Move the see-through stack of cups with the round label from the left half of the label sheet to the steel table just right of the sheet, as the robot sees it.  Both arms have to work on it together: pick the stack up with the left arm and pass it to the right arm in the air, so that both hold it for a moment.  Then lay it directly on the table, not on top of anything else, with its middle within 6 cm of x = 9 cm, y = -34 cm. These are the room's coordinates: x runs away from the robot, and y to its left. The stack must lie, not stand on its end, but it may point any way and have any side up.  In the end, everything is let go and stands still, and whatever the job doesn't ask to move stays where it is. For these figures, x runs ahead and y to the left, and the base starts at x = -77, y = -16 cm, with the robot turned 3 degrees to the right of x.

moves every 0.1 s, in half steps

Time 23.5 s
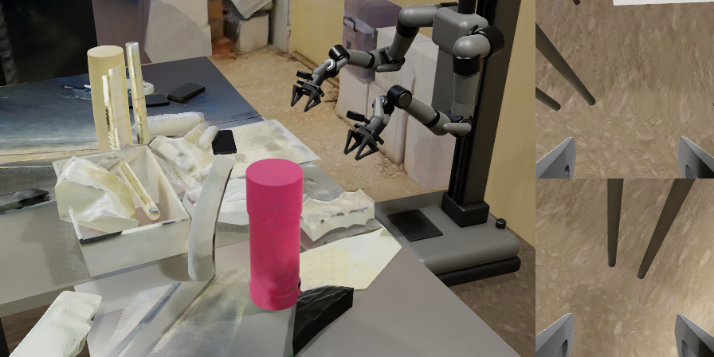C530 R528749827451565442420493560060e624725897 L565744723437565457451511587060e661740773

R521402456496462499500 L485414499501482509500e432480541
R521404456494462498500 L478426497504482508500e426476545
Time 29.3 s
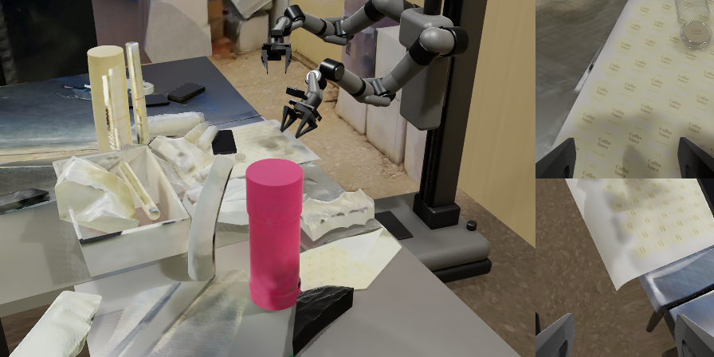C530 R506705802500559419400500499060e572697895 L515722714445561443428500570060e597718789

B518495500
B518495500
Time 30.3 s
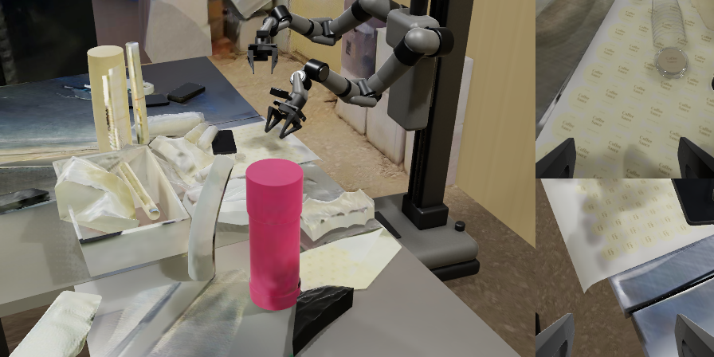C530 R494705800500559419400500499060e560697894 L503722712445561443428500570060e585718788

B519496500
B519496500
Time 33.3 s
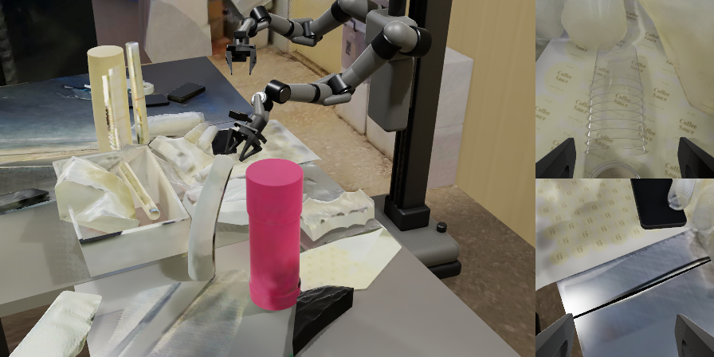C530 R476705798500559419400500499060e541697892 L472735700445562444428499570060e561710780

L494502485
L496502488
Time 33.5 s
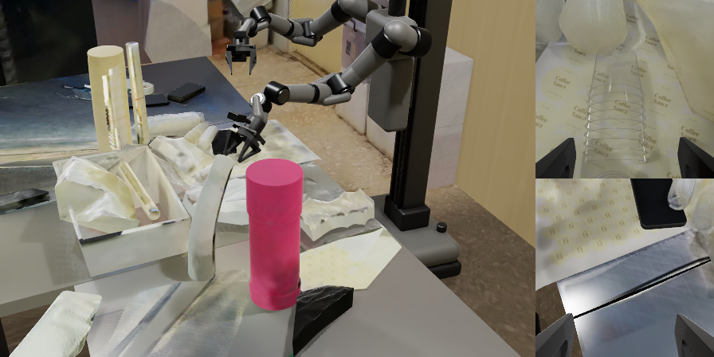C530 R476705798500559419400500499060e541697892 L471736699445562444428500570060e560710779

L496504488
L496506486
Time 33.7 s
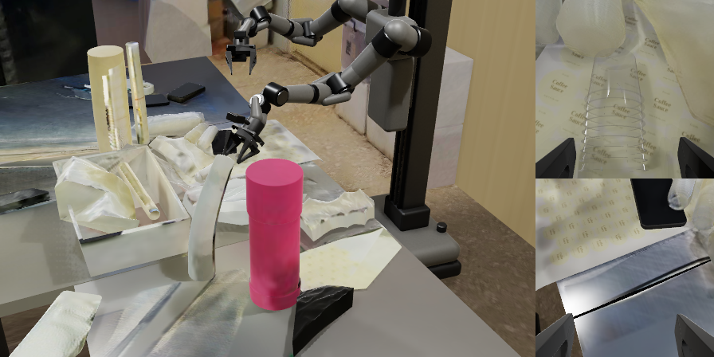C530 R476705798500559419400500499060e541697892 L471737699445562444428500570060e560709778

L500504487
L501500490
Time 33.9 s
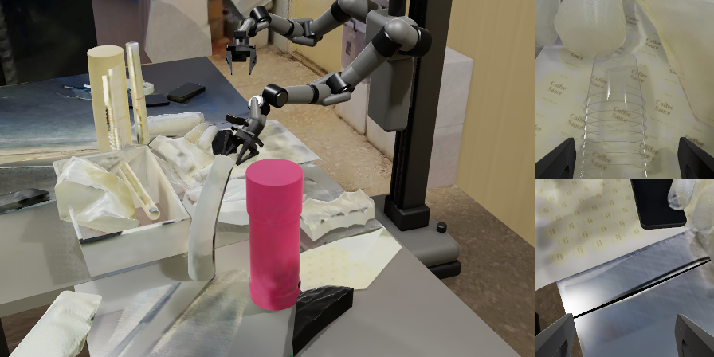C530 R476705798500559419400500499060e541697892 L470737698445562444428500570060e560708778

L503498492500498500460
L503500492500498500460
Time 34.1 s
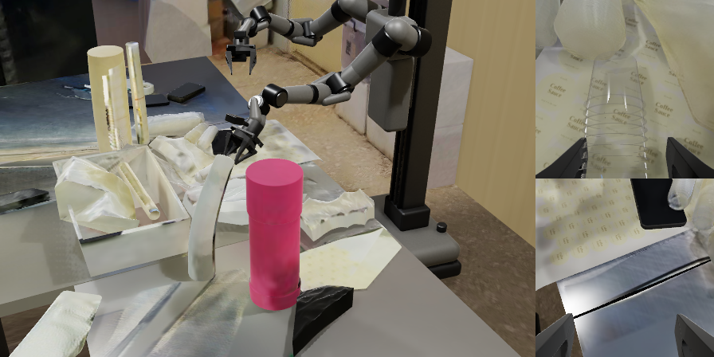C530 R476705798500559419400500499060e541697892 L470737698445562444428499570039e560708778

L504500493500498500460
L504500495500498500469
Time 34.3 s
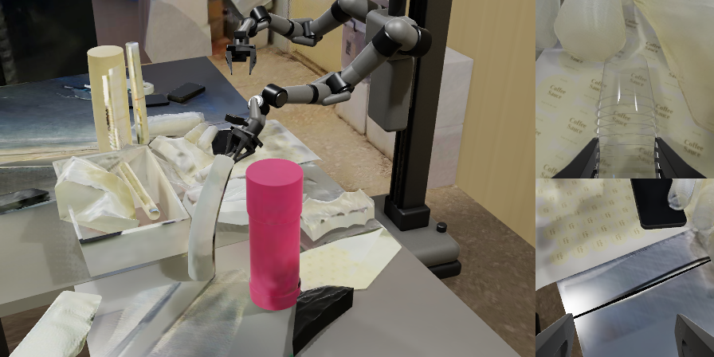C530 R476705798500559419400500499060e541697892 L470737698445562444428499570032e559708777

L506500496500498500469
L506500496500498500469
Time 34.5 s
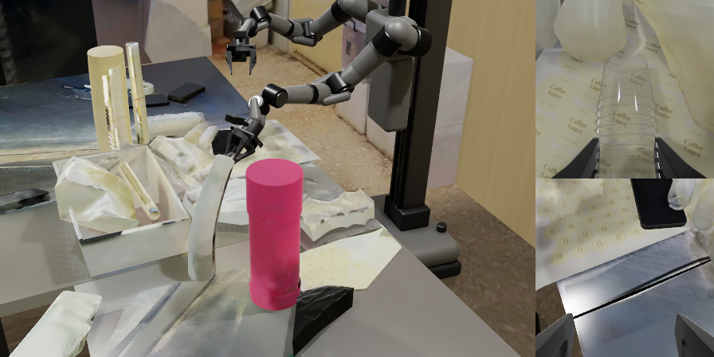C530 R476705798500559419400500499060e541697892 L470737698445562444428499570032e560708777

L504502495
L503500497
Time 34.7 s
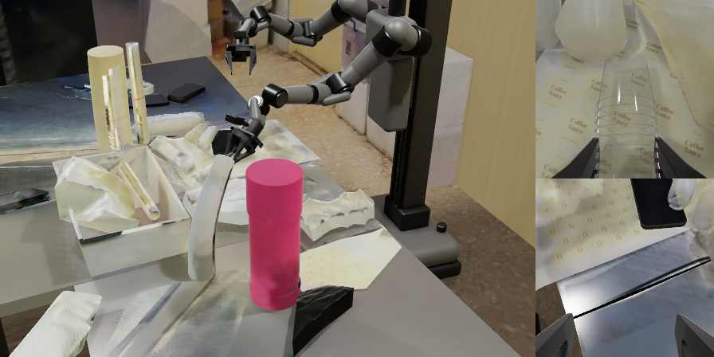C530 R476705798500559419400500499060e541697892 L470737698445562444428499570032e560708777

L504500495
L503500499
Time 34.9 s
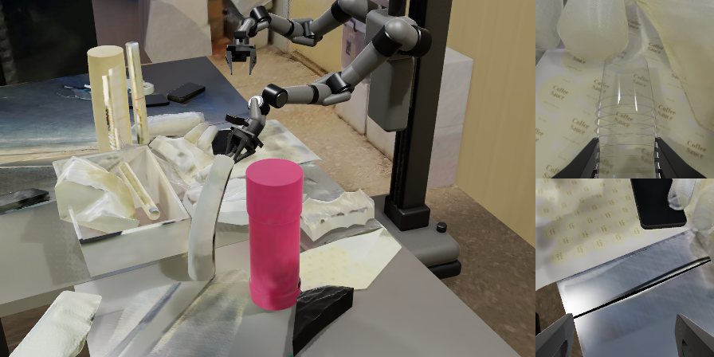C530 R476705798500559419400500499060e541697891 L470737697445561444428499569032e560708777

hold
R502498488500494500500 L505478504500504500490
R506500477500490500500 L506456506500508500490
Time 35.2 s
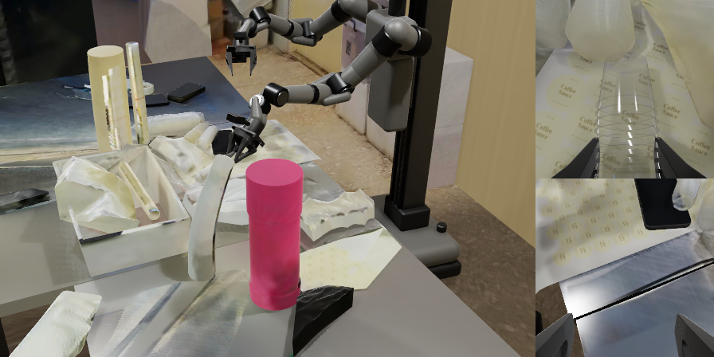C530 R477706797503559419400501497060e541697891 L471735697445562444428499570032e560709777

R505496472502490501500 L504448512497524501490
R502492475501490503500 L504458518500536500490
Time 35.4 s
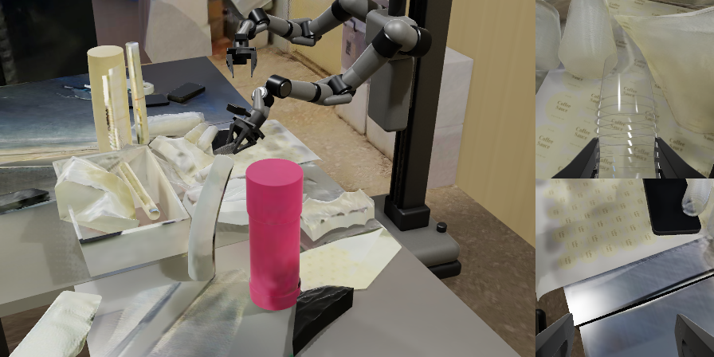C530 R477706794506559419400501493060e540696889 L470728700438561450437499577032e562711775

R501492479499490502500 L515474513499538497490
R501496479499490502500 L520482511499536497490
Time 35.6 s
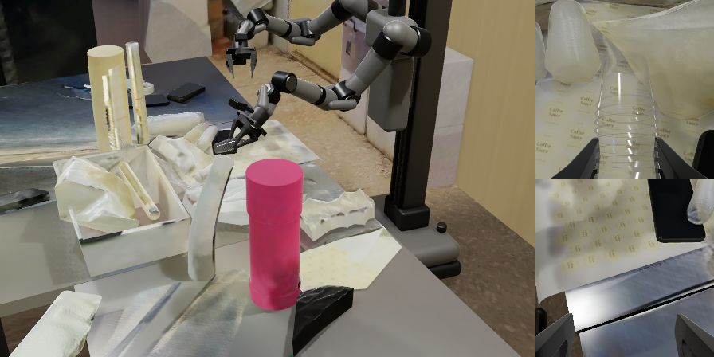C530 R478706792509559420401501489060e539696888 L472726701432561459447499585032e565715770

R501498477499490502500 L520478517499538497490
R504496476501492503500 L515474526498540499490
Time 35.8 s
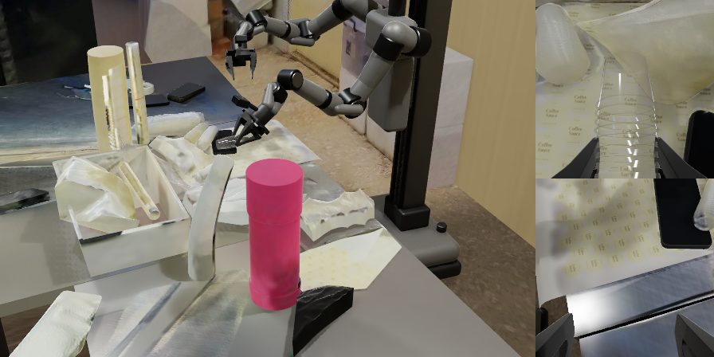C530 R478707790512559420401501486060e538695886 L474723703427561468459500591032e570719763

R504496476501492503500 L515474530498540499490
R504496476499490502500 L516482533501540498490
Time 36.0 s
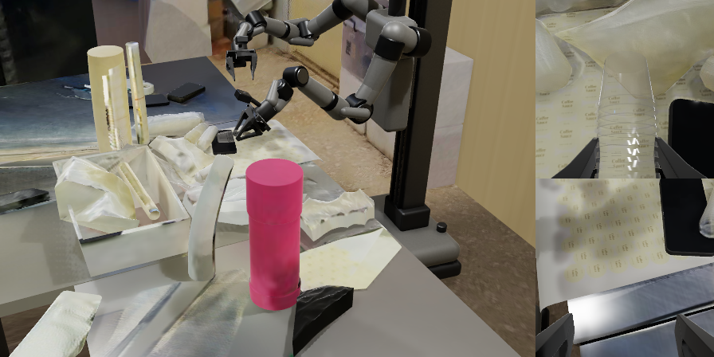C530 R479707787514559420401501483060e537695884 L475720706424561478473500596032e575720756

R501496477499490502500 L518484535501540498490
R503498478502490501500 L519482538498540499490
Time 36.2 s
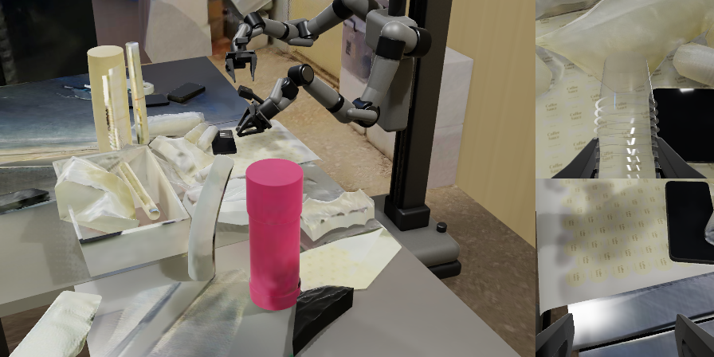C530 R479707785517559421402501479060e536695883 L476718710421561489486500599032e579720750

R503496478502490501500 L517486544500542500490
R501494477499490502500 L517488544501542498490
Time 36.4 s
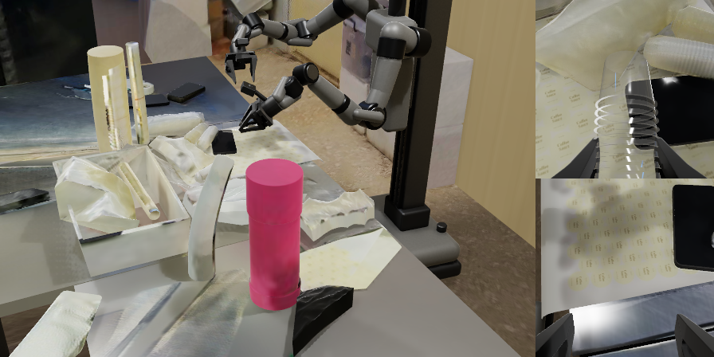C530 R480707783520559422403501476060e535694881 L478717714421561501501500600032e584720744

R501496477499490502500 L518490546499540497490
R504498476499492502500 L519488551498542499490
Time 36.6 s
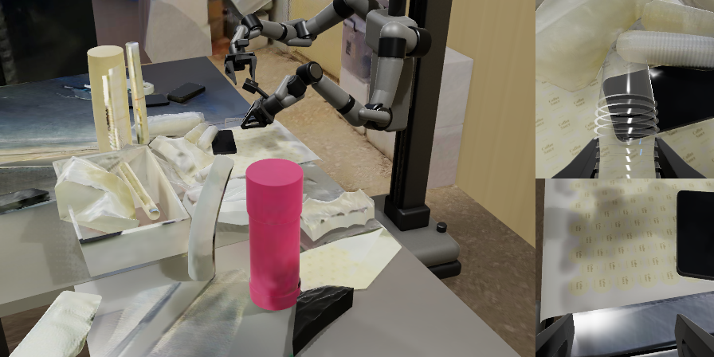C530 R480707781523558422404501473060e534694879 L480715718422561511515500599032e587719740

R504496476499492502500 L518492554500542500490
R504496476501490503500 L518496552501542498490
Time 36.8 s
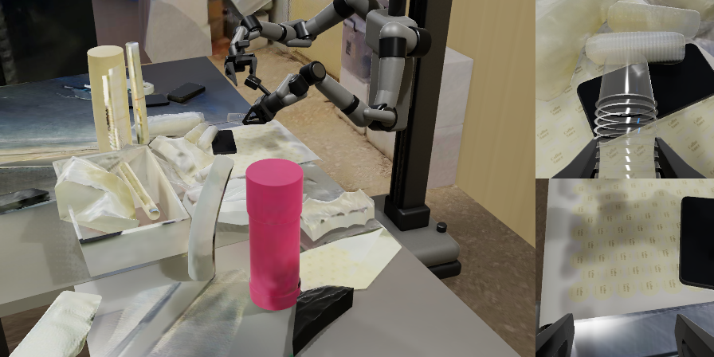C530 R481707778525558423405501470060e534693877 L482714723424561522529501596032e590718736

R504498476501490503500 L519498557501542498490
R504496476499490502500 L519496557500542500490
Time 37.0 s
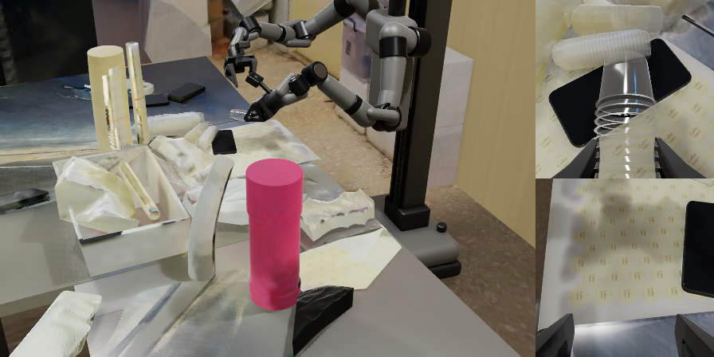C530 R481707776528558424406500466060e533693874 L483714728428561533542501591032e593717734

R504496476500490500500 L518498559501542498490
R503498478502490501500 L520502559501542498490e518480477
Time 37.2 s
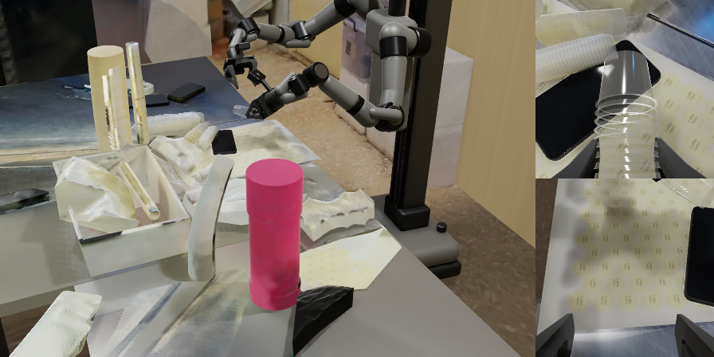C530 R482708774531558425407501463060e532692872 L485714733433561543555501584032e595715731

R506496477501490503500 L518502559501542498490
R504494476499490502500 L518504552501540498490
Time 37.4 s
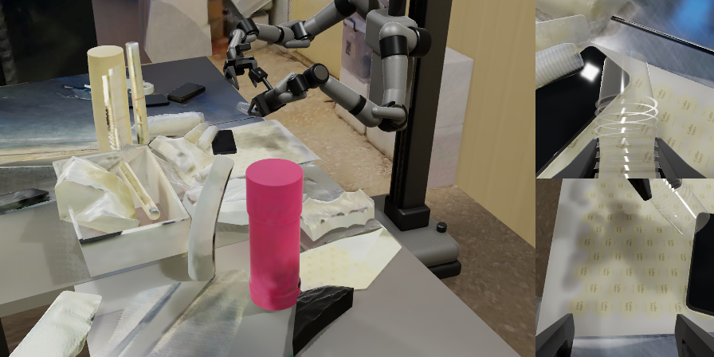C530 R482708772533558426408501460060e531692870 L487714739440561552566501575032e596714730

R501496485499494502500e493478489 L512502534501524498490
R502498488501496503500e494476494 L509498530501522498490
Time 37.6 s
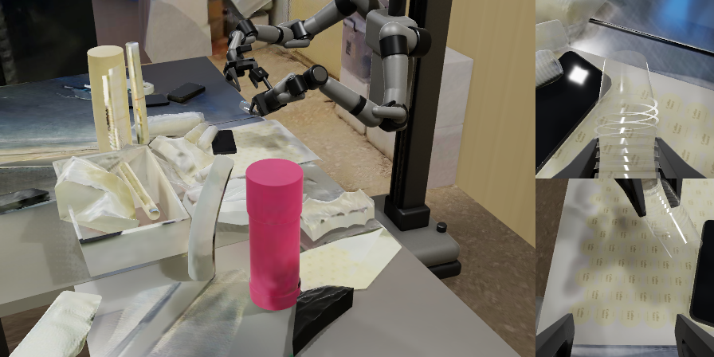C530 R484708769536558427410501456060e531690868 L488715742444561556571501570032e596713729

R501492485499496502500 L509498537501526498490
R496494488499496502500 L509498537501526498490
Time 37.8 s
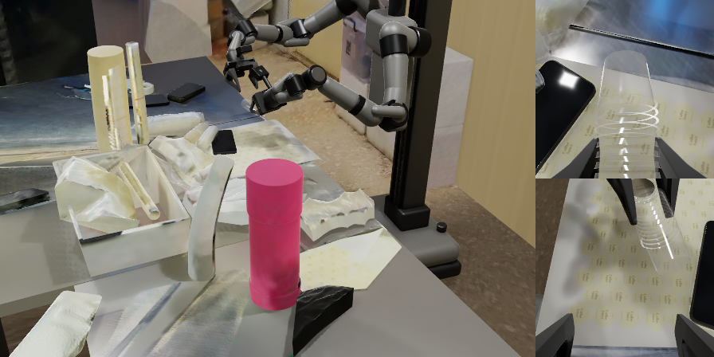C530 R483708769536559428410501456060e530689868 L489715745450561561577501563032e596712728

R497496491 L507498523500518500490e503476484
R501494490 L506500521500514500490e504474482
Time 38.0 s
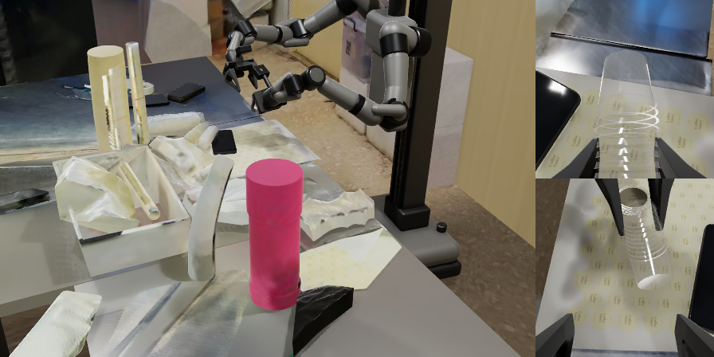C530 R483708768537558428411501455060e530689867 L490715748454561564581500558032e597710727

R500496494499498502500 L503500516498512499490
R500500494502496501500e496478494 L501498515500512500490
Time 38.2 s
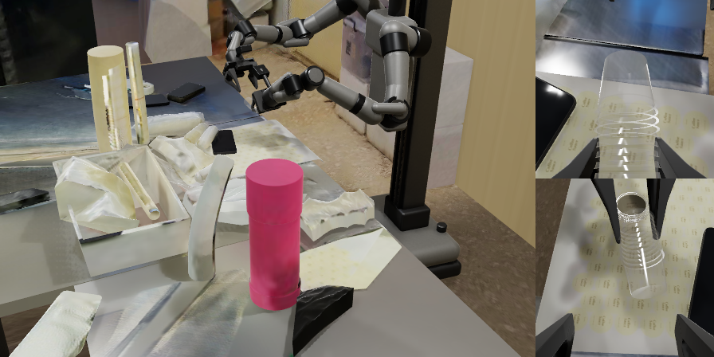C530 R484708767538558428411501454060e530688866 L490715749455562565583501556032e597709726

R500500494e496476494 L503498518500512500490
R497490495 L505498516501512498490
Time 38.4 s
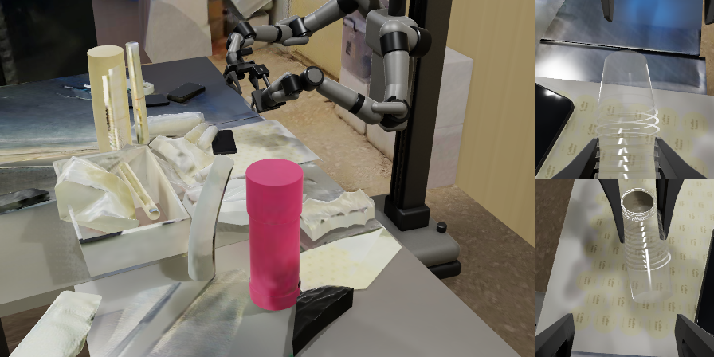C530 R484709767539559430412502453060e530687866 L490715750457562566585501553032e596708726

R496488494497500503500 L504498518501512498490e500476487
R496492492 L505498516501512498490e501472485
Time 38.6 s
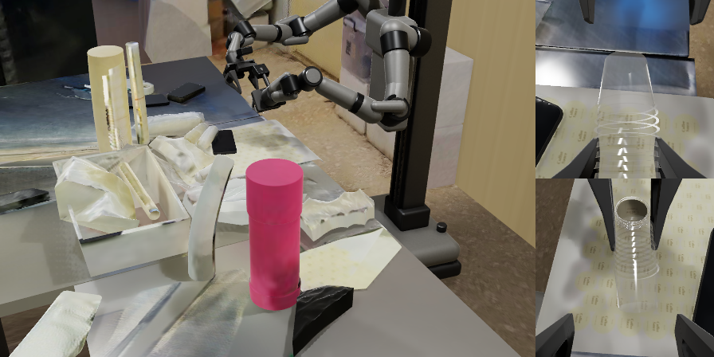C530 R484709767539559430412501452060e529686866 L491716752461561569587500549032e596707725

R496494494 L502498507500506500490
R497496497e499488497
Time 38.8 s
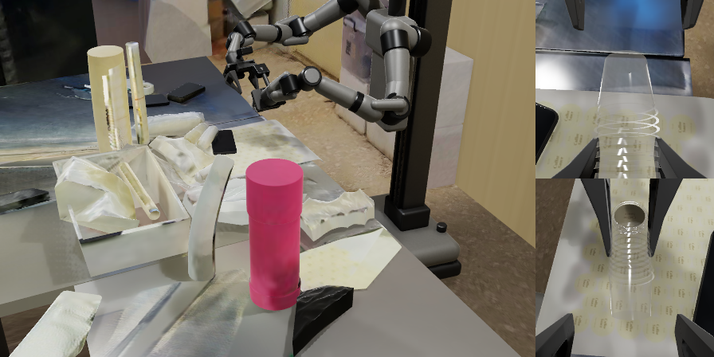C530 R484709766539559429412501452060e529686865 L491716752462562569588500548032e596706724

R496496499e498488499
R496494499
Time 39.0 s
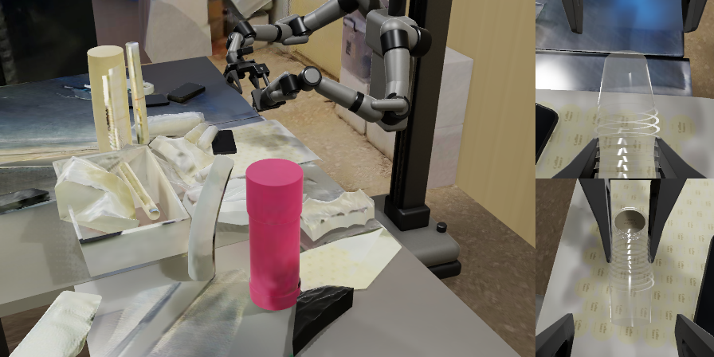C530 R485708765540558429413501451060e529686865 L491716752462562569588500548032e596706724

R494494500
R496496499
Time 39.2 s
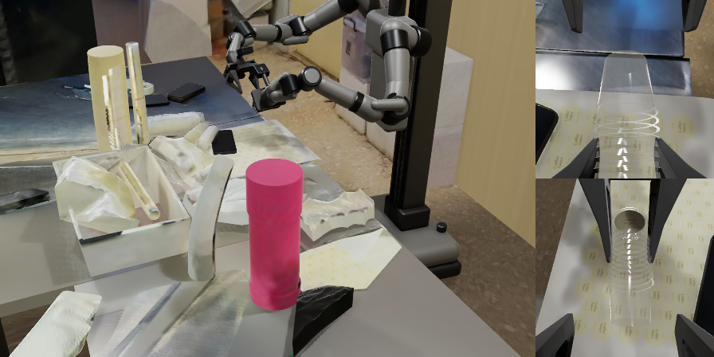C530 R485708765539558429412500452060e529686865 L491716752462561569588500548032e596706724

R496496499
hold
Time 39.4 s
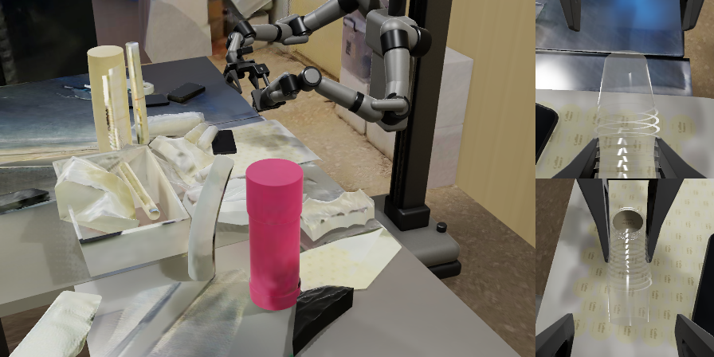C530 R484708765539559429412500452060e529685865 L491716752462561569588500548032e596706724

hold
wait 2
R506514487500498500500
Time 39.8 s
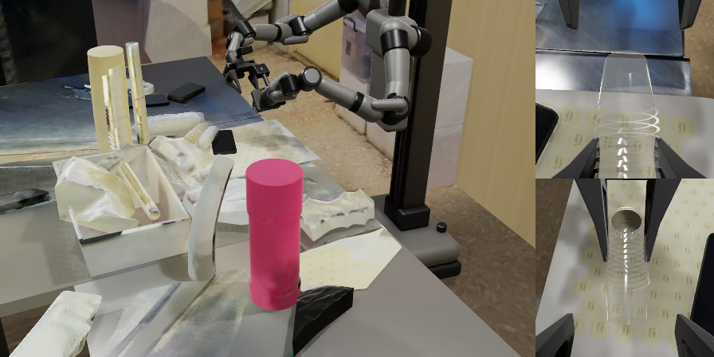C530 R484708765539559429412500452060e529685865 L491716752462561569588500548032e596706724

R509526478
R512530477
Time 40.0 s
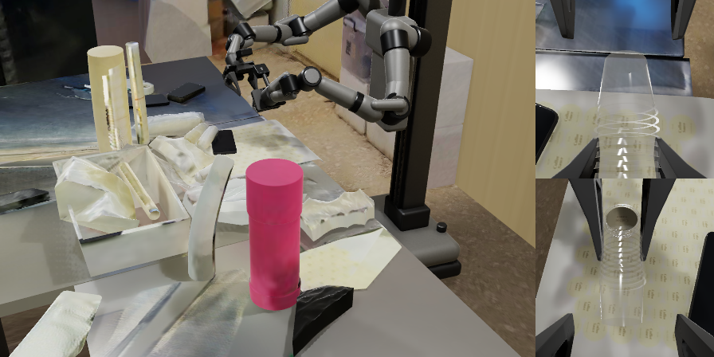C530 R484710764538559429412499452060e529686864 L491716752462561569588500548032e596706724

R516528478
R509524484
